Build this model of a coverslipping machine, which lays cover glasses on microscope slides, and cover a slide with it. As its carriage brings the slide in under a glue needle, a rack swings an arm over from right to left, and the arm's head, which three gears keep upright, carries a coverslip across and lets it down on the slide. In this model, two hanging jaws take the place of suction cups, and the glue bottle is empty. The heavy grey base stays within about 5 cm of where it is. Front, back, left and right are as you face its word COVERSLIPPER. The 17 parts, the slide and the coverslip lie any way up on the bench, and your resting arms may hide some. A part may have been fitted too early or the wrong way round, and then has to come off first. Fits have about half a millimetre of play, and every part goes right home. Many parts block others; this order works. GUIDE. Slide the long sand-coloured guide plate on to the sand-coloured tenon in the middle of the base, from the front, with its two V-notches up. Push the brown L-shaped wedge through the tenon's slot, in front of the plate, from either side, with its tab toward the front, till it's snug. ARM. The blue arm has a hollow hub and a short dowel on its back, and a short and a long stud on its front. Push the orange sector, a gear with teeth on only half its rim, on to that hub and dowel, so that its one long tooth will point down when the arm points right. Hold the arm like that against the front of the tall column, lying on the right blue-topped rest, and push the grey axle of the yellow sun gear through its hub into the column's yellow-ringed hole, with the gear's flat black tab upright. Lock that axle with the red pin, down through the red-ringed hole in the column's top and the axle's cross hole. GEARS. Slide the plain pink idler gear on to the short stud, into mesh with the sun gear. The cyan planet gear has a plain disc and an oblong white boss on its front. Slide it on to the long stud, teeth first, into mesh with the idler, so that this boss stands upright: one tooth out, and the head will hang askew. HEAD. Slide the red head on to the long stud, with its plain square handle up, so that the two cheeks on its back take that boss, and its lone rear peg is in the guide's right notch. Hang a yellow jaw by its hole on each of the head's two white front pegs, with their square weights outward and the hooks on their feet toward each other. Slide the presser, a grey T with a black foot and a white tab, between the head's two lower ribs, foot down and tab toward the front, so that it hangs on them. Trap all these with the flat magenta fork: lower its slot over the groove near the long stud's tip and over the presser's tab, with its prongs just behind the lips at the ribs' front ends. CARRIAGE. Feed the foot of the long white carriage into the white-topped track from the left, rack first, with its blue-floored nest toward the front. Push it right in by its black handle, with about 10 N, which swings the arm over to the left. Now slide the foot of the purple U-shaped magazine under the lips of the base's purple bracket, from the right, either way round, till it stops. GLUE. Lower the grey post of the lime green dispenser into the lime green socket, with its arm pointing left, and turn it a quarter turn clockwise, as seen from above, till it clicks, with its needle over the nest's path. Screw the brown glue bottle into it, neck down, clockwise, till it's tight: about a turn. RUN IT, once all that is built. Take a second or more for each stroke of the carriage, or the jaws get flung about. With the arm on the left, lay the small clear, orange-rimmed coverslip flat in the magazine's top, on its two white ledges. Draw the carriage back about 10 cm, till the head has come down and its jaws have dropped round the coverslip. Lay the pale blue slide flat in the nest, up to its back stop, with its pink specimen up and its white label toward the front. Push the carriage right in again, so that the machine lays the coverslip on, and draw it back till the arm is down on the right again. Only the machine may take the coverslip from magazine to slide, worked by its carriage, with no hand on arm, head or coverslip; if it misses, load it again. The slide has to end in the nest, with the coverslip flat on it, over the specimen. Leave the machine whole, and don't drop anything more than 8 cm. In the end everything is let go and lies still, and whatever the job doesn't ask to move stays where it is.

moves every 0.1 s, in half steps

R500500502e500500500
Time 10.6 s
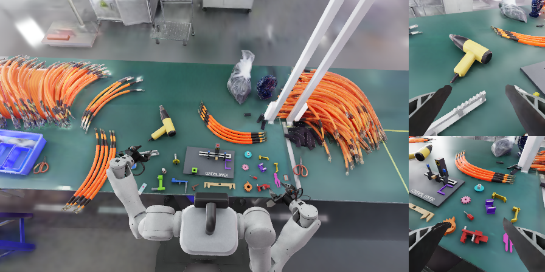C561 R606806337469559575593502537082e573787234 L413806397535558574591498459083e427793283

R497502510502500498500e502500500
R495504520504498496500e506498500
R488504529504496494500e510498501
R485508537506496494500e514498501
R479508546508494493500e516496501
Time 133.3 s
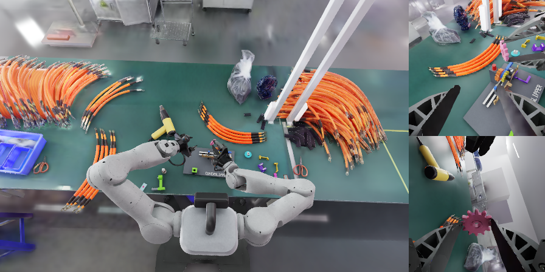C561 R517783396456512589523406524046e615748310 L490777395557562553554520418058e417682313

R474524494501524538490e458596505
R489530491499528536490e455598493
R503536488496532532490e454596479
R517544485494536530490e454592469
R527550478494538528490e453586459
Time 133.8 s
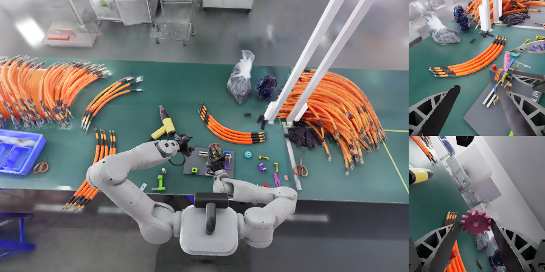C561 R517790393482503598556418512046e604772306 L490777395557562553554520418058e417682313

R536556471492538523490e454578451
R542560467489538517490e458568445
R546560463487538513490e460560443
R545558461487534511490e462550443
R543552461489530509490e466540446
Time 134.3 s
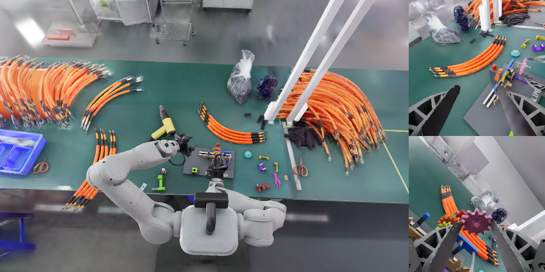C561 R529804384514511598569427498046e593787293 L490777395557562553554520418058e417682313

R539548461488528505490e471532452
R532540466490522503490e473524462
R522528474494516500490e482516471
R513518485496510500490e489510483
R504508494e493504492
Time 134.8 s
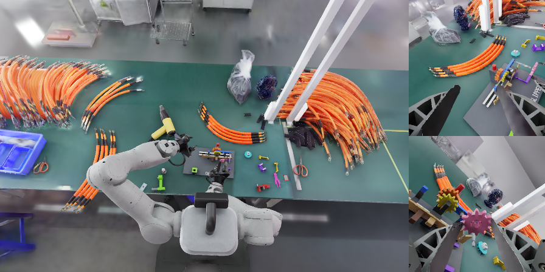C561 R535811378528517594569428492046e589792286 L490777395557562553554520418058e417682313

hold
hold
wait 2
R499518514e495500510
R501554548e486498535
R507574578e482496553
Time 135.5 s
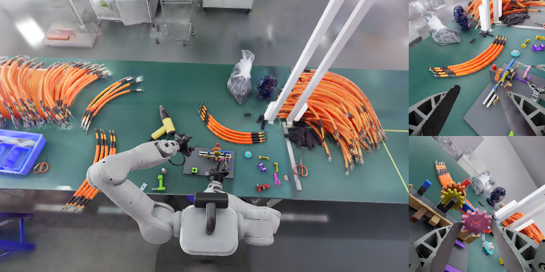C561 R535819384528518594570429493046e587792289 L490777395557562553554520418058e417682313

R513556569e485494545
R508522534e494496523
R501502508
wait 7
R500500504
R500500506
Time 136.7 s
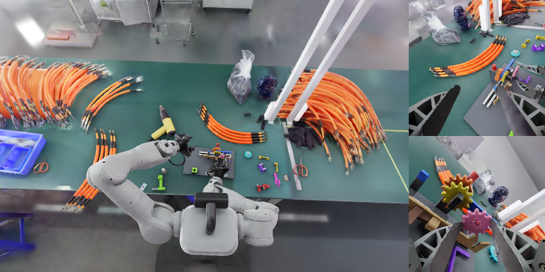C561 R536824390528517594569428492046e585792294 L490777395557562553554520418058e417682313

R501500508
R503500508500500498490e489510483
R503500508e488512479
R506508504
R504504502
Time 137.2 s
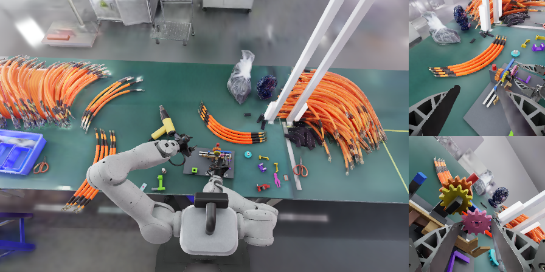C561 R536823392528517594569428492046e584793292 L490777395557562553554520418058e417682313

hold
hold
hold
R502504500
R502504500
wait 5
R498500502
R498500504
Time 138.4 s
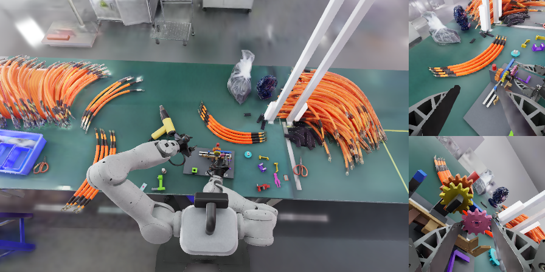C561 R537824392529517594569428492046e584793292 L490777395557562553554520418058e417682313

R500498506
R503498508e491506489
R501498510e489508487
R502504504
R502500506
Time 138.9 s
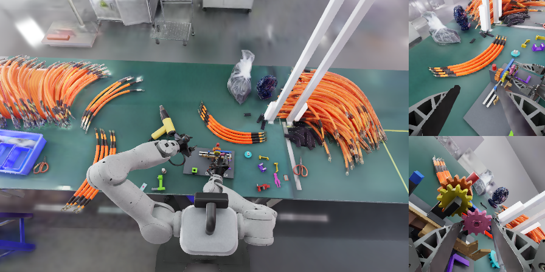C561 R537824394529517594569428492046e583794290 L490777395557562553554520418058e417682313

hold
hold
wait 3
R500500504
R500500506
R500500506
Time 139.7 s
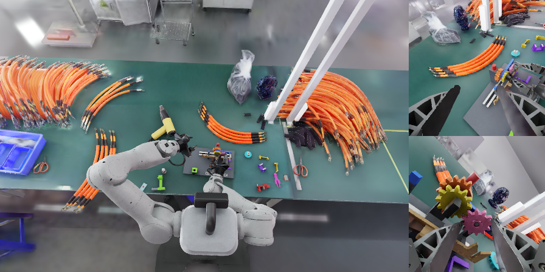C561 R537824395529517594569428492046e582794291 L490777395557562553554520418058e417682313

R500500506
R501500508
R500498506
R500498504e494504494
Re493504492
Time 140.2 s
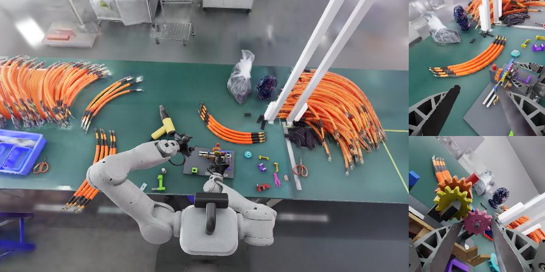C561 R537824396529517594568427492046e582794291 L490777395557562553554520418058e417682313

hold
hold
hold
R500498500500500500523
R500498500500500500523
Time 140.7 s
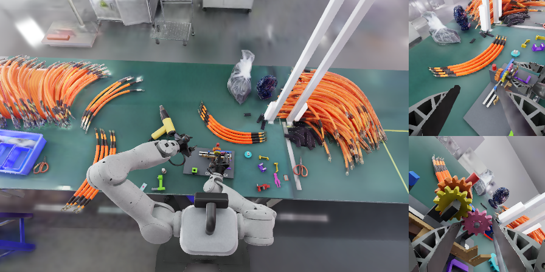C561 R537824396529517594568428492057e582794291 L490777395557562553554520418058e417682313

R500498500500500500519
hold
hold
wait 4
R495498488
R492496478
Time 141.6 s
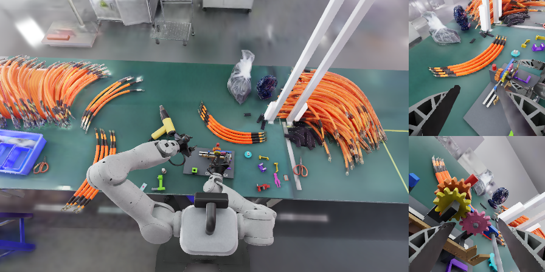C561 R537823395529517594568428492068e582794290 L490777395557562553554520418059e417682313

R492498476
R494500476
R494498478
R494498478
R497498482
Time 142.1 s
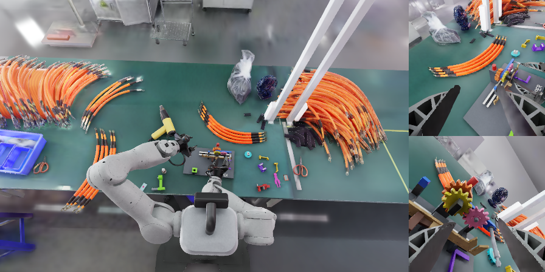C561 R535822390529517594569428492068e582795287 L490777395557562553554520418059e417682313

R497488482e496506476
R497474482e498506474
R497472480
R495468482
R499482490
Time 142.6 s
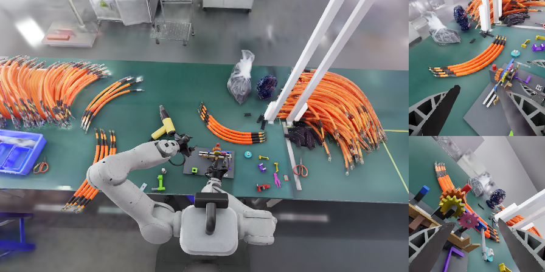C561 R533815386528517594569428493068e582796283 L490777395557562553554520418059e417682313

R502496496
R504502500
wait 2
R514500503498502502500e506498500
R541498509495504508500e526490498
R571492517489508519500e548480497
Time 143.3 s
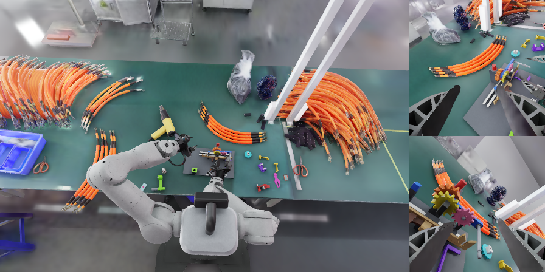C561 R539815387530522593572431494068e586794282 L490777395557562553554520418059e417682313

R590476522488508529500e564470496
R588450524492504533500e576458493
R575430519496500532500e578452493
R555418510498496532500e572448493
R532414504500492528500e562450492
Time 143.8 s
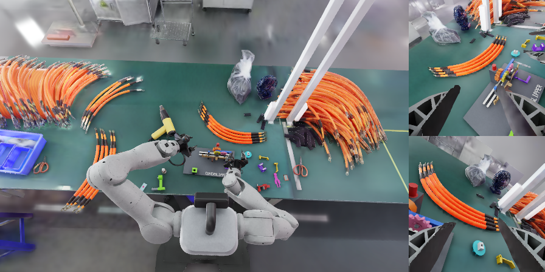C561 R557802391521537590589454498068e603784281 L490777395557562553554520418059e417682313

R514424499501492520500e546458495
R504450498503494512500e526474498
R500478500502498504500e510488499
R500496500
hold
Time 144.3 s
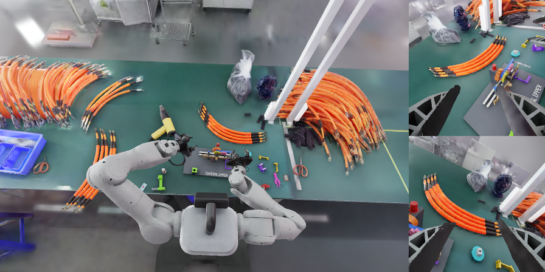C561 R559794390516538591592460501068e609778280 L490777395557562553554520418059e417682313

hold
hold
R500514502498498504500e504496498
R509554509493498511500e507492491
R525604514483500519500e511490485
R543636517480500527500e515486479
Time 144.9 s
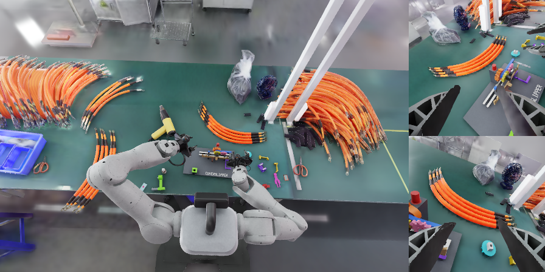C561 R560808393508546589596472505068e610777278 L490777395557562553554520418059e417682313

R563642516482502531500e518482475
R583632510488504529500e518480473
R593610506494504526500e518478475
R592586500498502522500e517480479
R582558496501502514500e513484483
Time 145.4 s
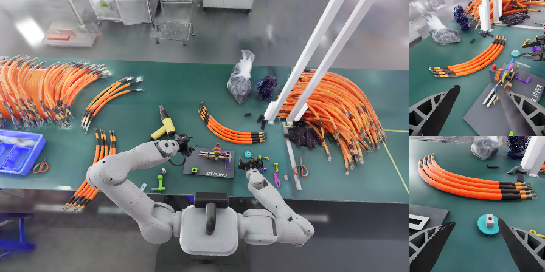C561 R578835395495551586600499507068e614772273 L490777395557562553554520418059e417682313

R556534496502504506500e507490489
R526516496e502496496
R506506498
R502502498
hold
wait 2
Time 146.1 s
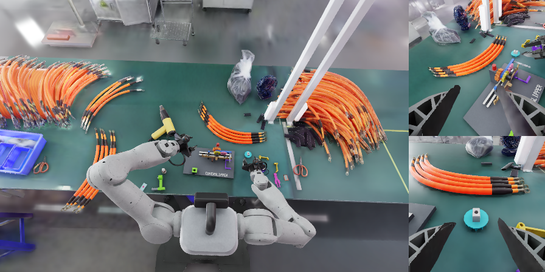C561 R583837395496551586600500505068e615771272 L490777395557562553554520418059e417682313

R501508508498500500466
R499514520498500500466
R496514526500498500480
R498510522
R500512522500500500492
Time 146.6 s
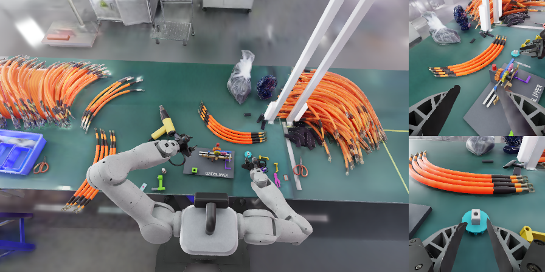C561 R583841399495551586600500506033e613774275 L490777395557562553554520418059e417682313

R498512526500500500492
R497510520500500500495
R499506516
R497508514
R497506512
